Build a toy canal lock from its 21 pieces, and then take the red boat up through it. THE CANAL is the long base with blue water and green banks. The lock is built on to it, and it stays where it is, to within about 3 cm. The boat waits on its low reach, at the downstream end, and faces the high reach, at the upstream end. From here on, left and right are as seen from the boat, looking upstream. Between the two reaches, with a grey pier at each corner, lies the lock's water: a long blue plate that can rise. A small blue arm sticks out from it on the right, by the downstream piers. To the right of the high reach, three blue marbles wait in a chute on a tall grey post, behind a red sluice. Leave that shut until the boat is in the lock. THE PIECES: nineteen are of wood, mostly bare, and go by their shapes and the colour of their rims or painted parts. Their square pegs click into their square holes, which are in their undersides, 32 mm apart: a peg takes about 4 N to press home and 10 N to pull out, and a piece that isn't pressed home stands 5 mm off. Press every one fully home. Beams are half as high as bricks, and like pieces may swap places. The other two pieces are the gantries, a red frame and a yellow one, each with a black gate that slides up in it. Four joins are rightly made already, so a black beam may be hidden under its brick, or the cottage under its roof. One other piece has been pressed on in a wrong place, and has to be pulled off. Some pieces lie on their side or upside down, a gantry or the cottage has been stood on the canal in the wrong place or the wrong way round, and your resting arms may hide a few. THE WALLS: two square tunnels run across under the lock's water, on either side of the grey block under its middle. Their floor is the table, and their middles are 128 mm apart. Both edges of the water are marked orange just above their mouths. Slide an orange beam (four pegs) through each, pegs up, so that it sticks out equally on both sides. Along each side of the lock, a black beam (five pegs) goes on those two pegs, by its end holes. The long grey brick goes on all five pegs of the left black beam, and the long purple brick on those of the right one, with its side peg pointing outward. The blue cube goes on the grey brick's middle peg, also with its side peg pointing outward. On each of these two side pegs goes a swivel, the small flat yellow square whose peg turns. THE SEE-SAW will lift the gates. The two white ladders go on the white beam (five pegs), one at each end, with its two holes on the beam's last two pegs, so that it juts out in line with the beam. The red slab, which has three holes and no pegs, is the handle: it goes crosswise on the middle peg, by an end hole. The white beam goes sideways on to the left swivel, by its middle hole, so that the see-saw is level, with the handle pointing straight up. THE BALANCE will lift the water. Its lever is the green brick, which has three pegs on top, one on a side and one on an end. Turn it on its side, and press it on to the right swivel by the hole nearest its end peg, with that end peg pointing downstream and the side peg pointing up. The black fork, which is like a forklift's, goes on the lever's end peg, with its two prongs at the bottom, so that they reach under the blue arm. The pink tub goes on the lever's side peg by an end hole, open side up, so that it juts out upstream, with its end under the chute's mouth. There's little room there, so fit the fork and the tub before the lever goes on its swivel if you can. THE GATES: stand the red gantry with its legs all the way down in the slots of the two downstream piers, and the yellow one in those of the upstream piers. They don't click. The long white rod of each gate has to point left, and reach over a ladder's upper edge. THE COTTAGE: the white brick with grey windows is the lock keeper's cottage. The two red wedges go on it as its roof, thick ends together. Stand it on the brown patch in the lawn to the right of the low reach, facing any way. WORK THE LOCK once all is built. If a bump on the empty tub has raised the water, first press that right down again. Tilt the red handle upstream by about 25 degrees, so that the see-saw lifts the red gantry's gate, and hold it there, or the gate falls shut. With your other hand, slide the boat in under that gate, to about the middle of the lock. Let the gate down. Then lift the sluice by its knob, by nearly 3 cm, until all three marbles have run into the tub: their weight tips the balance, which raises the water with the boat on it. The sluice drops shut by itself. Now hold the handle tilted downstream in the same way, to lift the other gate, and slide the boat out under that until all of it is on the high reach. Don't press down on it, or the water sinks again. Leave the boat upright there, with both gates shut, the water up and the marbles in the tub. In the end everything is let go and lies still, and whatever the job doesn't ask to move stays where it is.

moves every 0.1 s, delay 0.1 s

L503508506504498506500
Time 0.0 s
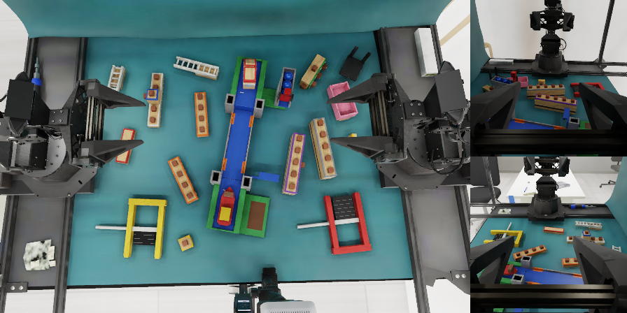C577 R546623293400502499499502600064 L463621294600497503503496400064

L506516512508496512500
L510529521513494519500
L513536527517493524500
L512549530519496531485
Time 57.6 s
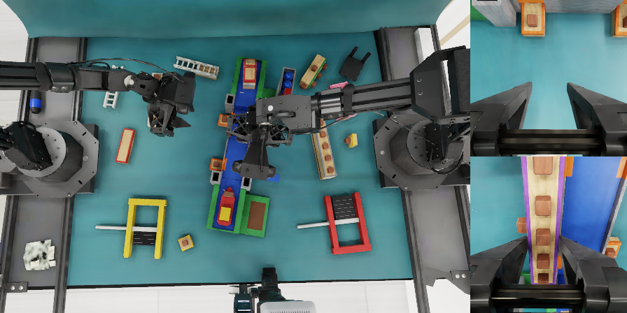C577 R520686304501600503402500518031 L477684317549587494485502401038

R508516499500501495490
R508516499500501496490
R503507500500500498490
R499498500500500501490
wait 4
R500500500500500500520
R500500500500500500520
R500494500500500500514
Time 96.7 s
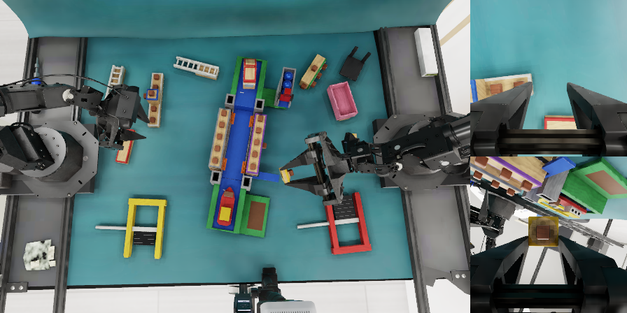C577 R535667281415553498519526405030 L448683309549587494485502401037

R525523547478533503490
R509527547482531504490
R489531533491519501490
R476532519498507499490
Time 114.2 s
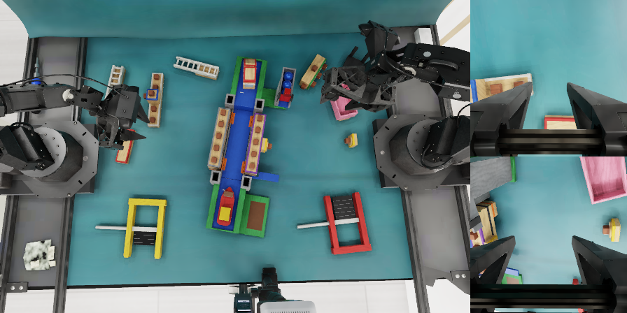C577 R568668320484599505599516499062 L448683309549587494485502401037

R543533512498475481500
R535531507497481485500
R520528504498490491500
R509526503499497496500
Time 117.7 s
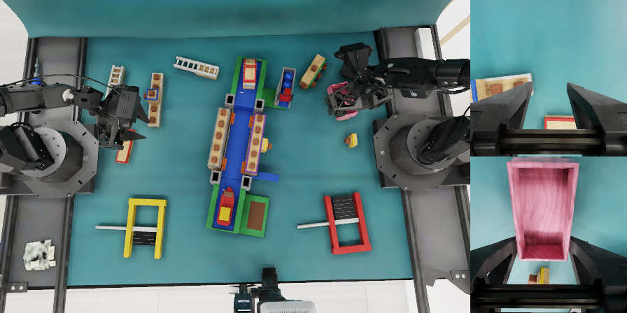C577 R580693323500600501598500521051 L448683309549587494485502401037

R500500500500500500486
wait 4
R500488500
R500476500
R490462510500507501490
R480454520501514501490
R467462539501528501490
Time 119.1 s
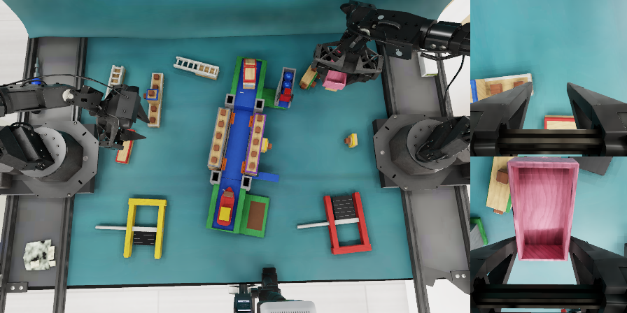C577 R565677345501600500593499464051 L448683309549587494485502401037

R478497542501525501490
R487506524501513501490
R492513512501505501490
R496508505
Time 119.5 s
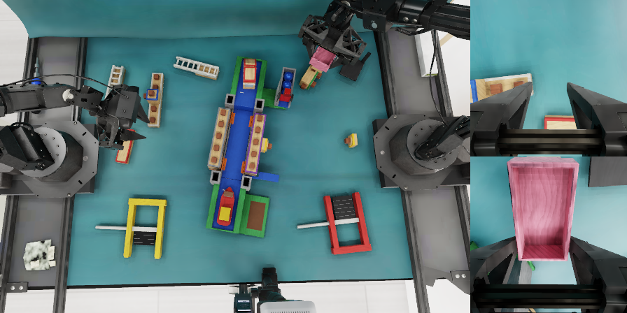C577 R560680355501600499583498445051 L448683309549587494485502401037

R496502503
R498498502
R499498501
R498497501
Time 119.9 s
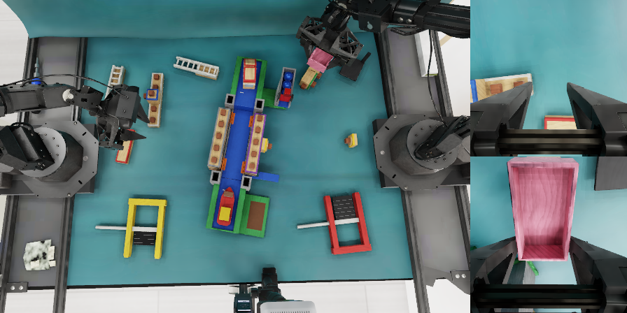C577 R560681355501600499583499444052 L448683309549587494485502401037

R499497501
R498497501
R499497501
R498497501
R498497501
R499497501
R499498501
R499498501
R499498501
R499498501
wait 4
R500503500
R500506502
R500506500
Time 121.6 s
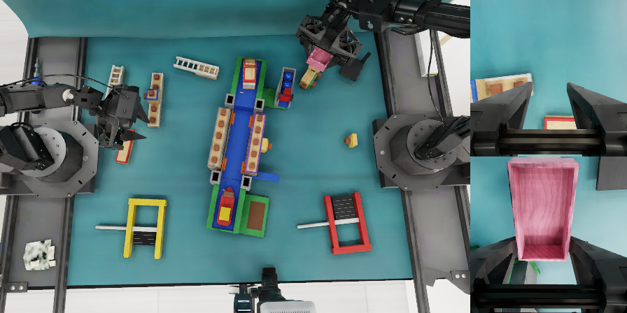C577 R559680356500600501583501444052 L448683309549587494485502401037

R501506499
R503506498
R503506498
R503506498
R503506498
R503506498
R503505498
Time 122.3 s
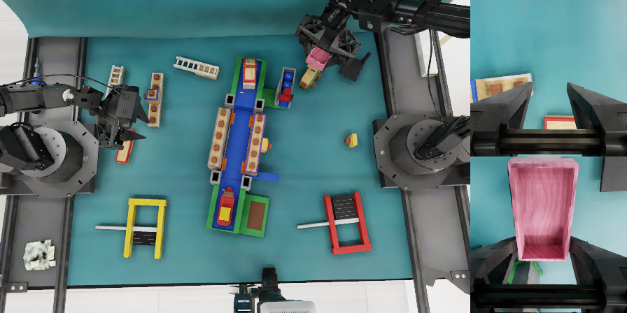C577 R559681356500600501583501444052 L448683309549587494485502401037

R502504498
R502502499
hold
hold
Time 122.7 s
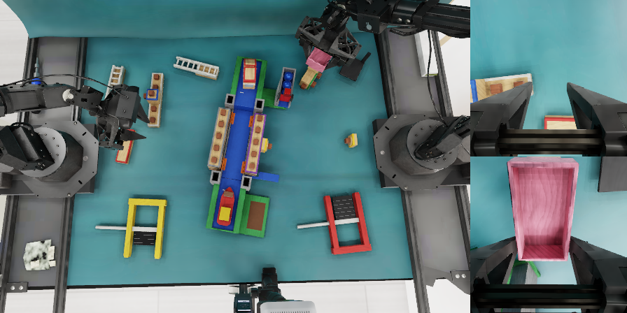C577 R560682356500600500583500444052 L448683309549587494485502401037

hold
R500501500
R501501500
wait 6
R500501500
R500502500
R500503499
R500502500
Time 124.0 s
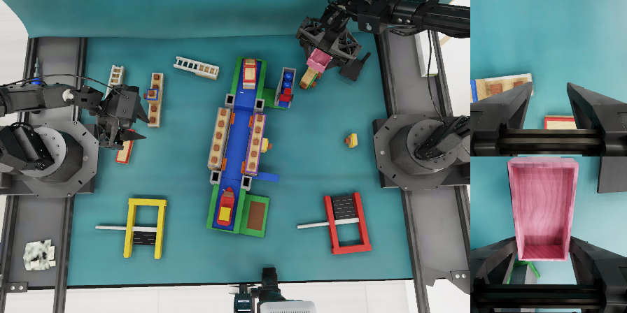C577 R560682356500600500583500444052 L448683309549587494485502401037

R500502499
R501502499
R501503499
R501503499
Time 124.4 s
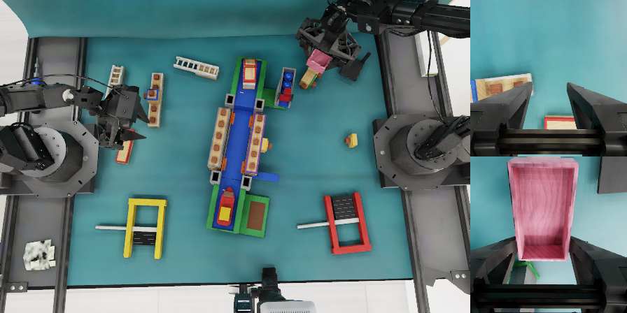C577 R560683356500600500583500444052 L448683309549587494485502401037

R501502499
hold
hold
hold
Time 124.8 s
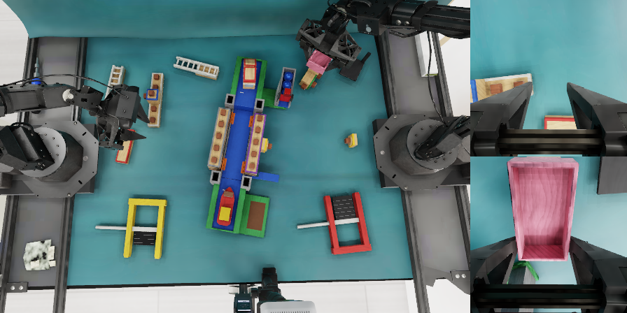C577 R560684355500600500583500444052 L448683309549587494485502401037

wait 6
R500502500
R501504499
R502507498499500499490
R503509498
R504511497498500498490
R505511496497500497490
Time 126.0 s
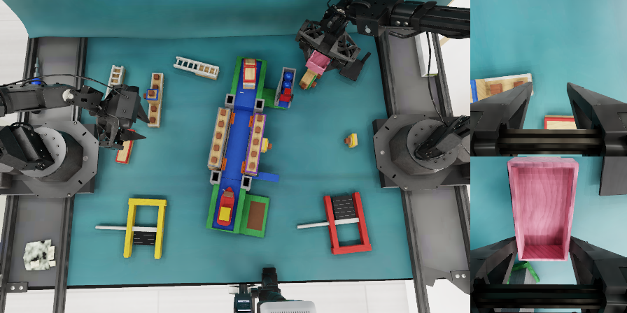C577 R560685355500600500583500444052 L448683309549587494485502401037

R505510496497500497490
R505511496497500497490
R505510496498500497490
R505510496498500497490
R503504498499500499490
R501499500500500500490
hold
R502501500
R502502499
R502502499
R502502499
R502501499
R502502499
R502502499
R502502499
R501501500500500499514
R499500500500500500512
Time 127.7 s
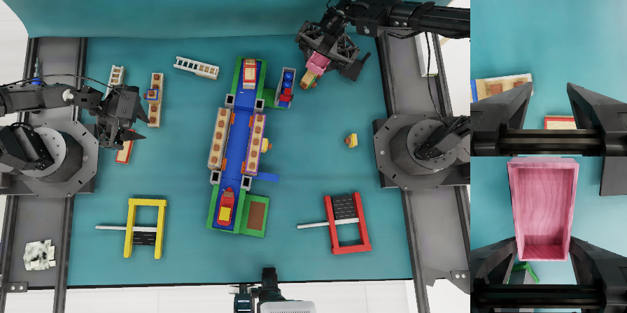C577 R560685355500600500583500444053 L448683309549587494485502401037

R500494500500500500509
R500489500
R499479500
R497470502
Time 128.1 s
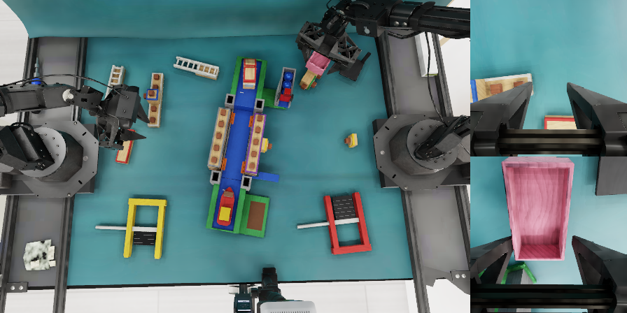C577 R561683354502600499583498444062 L448683309549587494485502401037

R496468503
R496470503
R496479503
R496486503
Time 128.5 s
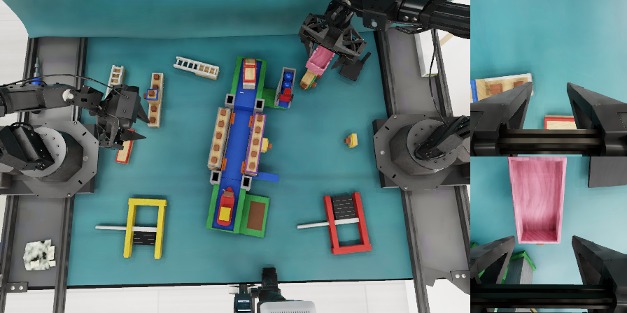C577 R561677354502600499583498444062 L448683309549587494485502401037

R496491503
R496492503
R496492503
R496492503
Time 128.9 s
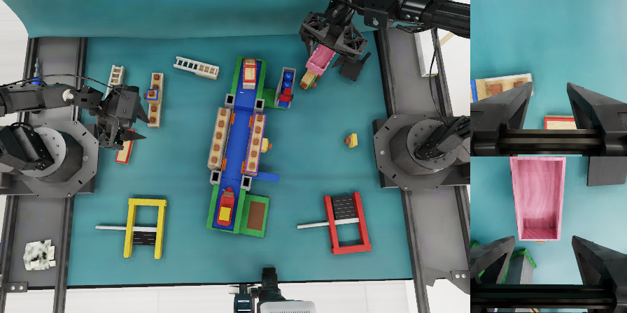C577 R561676355501600499583498444062 L448683309549587494485502401037

R497494502
R499496501
R499498501
hold
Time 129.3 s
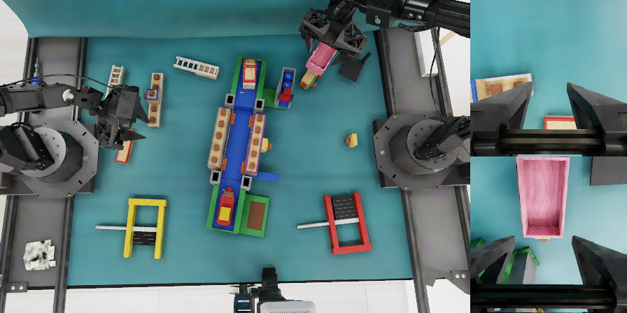C577 R560674355500600500583500444062 L448683309549587494485502401037

hold
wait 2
R502488502500501500500
R504477504499502499500
R493463504500498499500
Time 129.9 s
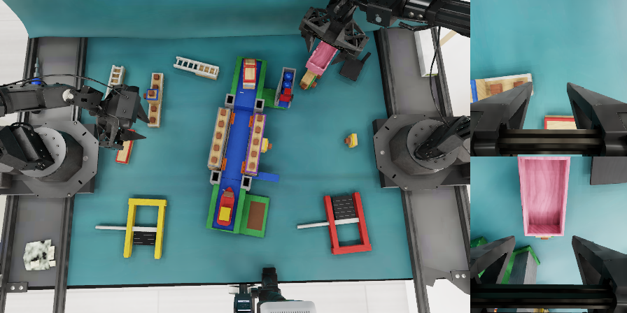C577 R560671356500600500583500444062 L448683309549587494485502401037

R481456502500494500500
R456467497501486500488
R435480492501479500488
R423495483500475499492
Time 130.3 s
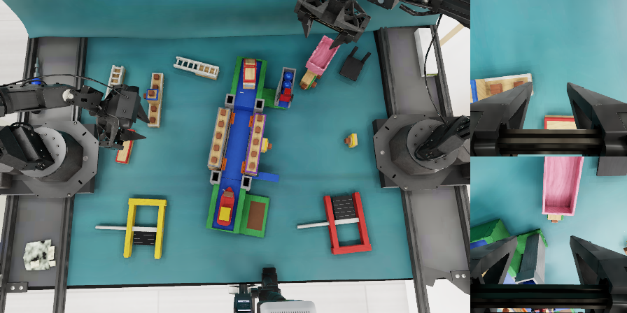C577 R545658356499600501591501458051 L448683309549587494485502401037

R422500478499475499500
R429500473500476499500
R435500469500478499500
R450504471500482500500
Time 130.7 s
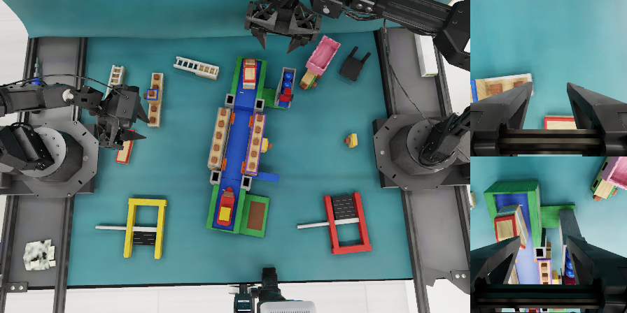C577 R523657348499600501598501482050 L448683309549587494485502401037

R462508475500486499500
R479515486500492499500
R490521494500497499500
R496516499
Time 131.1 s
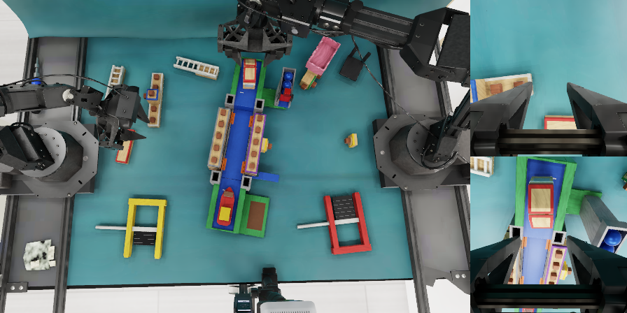C577 R513660342499600501600501494050 L448683309549587494485502401037

R500511499
R502507498
R502507499
R502506498
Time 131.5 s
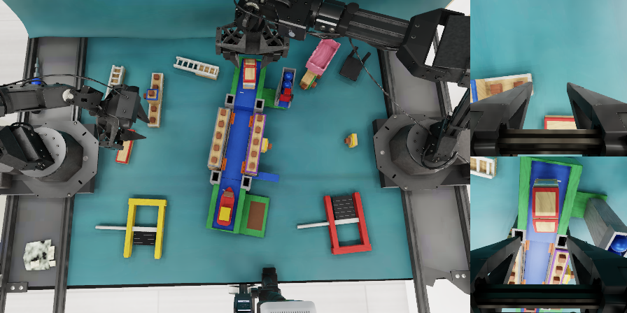C577 R513661342499600501600501494050 L448683309549587494485502401037

R502506498
R502505499
R500503499
hold
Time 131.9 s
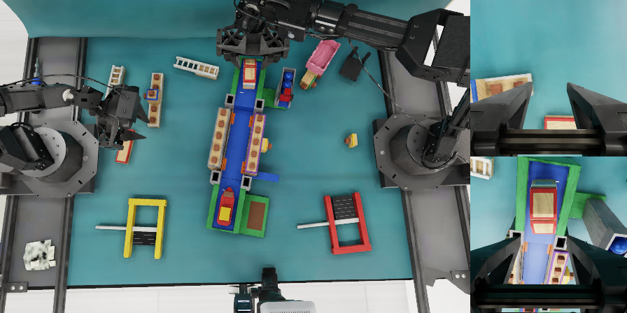C577 R513663342500600500600500494050 L448683309549587494485502401037

hold
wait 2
R500509499
R500518500
R500524500
